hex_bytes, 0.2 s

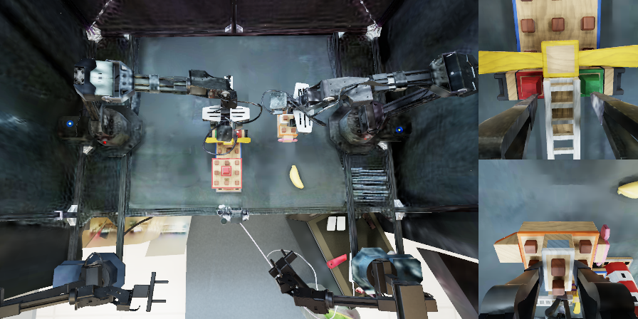R 169 845 295, -27 96 0, -1 0 -100, 31. L -37 920 284, -1 96 -27, -100 -1 0, 48. Camera 1035, 1 98 19, 100 -1 0

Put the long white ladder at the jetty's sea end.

7F48017FC7FF7F7800B30800800800800800800411
